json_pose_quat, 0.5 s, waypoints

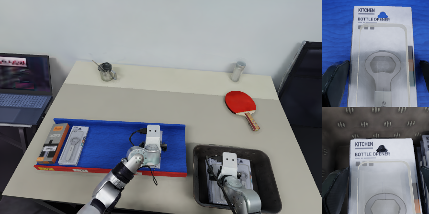R 323 -256 62, 70 -2 -72, -2 -100 1, 73. L 389 7 70, 64 1 -77, 2 -100 1, 72. Camera 23 -37 774, 63 4 -78, 9 -100 3
{"right": {"position": [0.323, -0.256, 0.062], "rotation": [0.007, 0.926, -0.008, 0.377], "gripper": 0.073}, "left": {"position": [0.389, 0.007, 0.070], "rotation": [0.000, 0.940, 0.012, 0.342], "gripper": 0.072}}

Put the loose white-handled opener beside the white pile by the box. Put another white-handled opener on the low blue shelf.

{"right": {"position": [0.322, -0.254, 0.061], "rotation": [0.005, 0.927, -0.002, 0.375], "gripper": 0.061}, "left": {"position": [0.388, 0.009, 0.067], "rotation": [-0.005, 0.941, 0.015, 0.339], "gripper": 0.062}}
